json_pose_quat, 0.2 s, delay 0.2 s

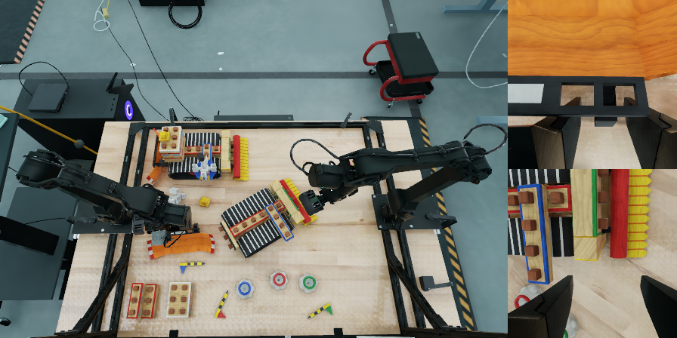R -11 -176 172, -2 30 -95, 46 -84 -28, 49. L -43 297 23, -6 0 -100, -10 100 0, 32. Camera -304 19 1016, 43 -1 -90, -1 -100 0
{"right": {"position": [-0.011, -0.176, 0.172], "rotation": [0.150, -0.960, -0.235, -0.024], "gripper": 0.049}, "left": {"position": [-0.043, 0.297, 0.023], "rotation": [0.028, 0.049, -0.998, 0.001], "gripper": 0.032}}

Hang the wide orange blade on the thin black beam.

{"right": {"position": [-0.011, -0.175, 0.172]}, "left": {"position": [-0.043, 0.297, 0.022], "rotation": [0.028, 0.048, -0.998, 0.001], "gripper": 0.000}}
